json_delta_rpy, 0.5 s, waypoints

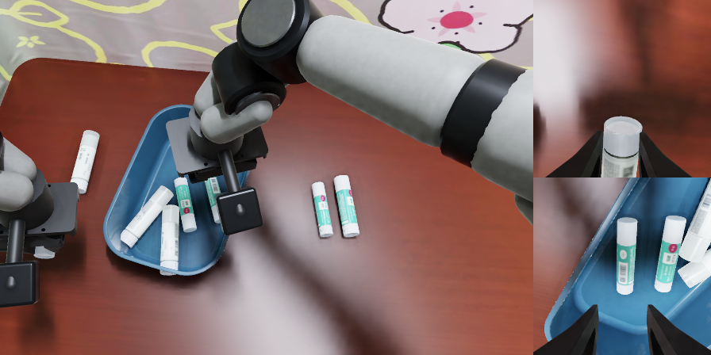R 472 19 102, 4 6 -100, -20 98 5, 32. L 402 242 63, -18 16 -97, -4 98 17, 23. Camera 232 3 601, 41 -9 -91, -10 -99 5

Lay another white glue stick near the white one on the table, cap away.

{"right": {"position": {"x": -2.4, "y": 3.2, "z": -9.0}, "rotation": {"roll": 0.0, "pitch": 0.5, "yaw": 0.6}}, "left": {"position": {"x": 4.1, "y": 1.1, "z": -10.4}, "rotation": {"roll": 1.4, "pitch": 0.0, "yaw": -1.4}, "grip": 0.18}}
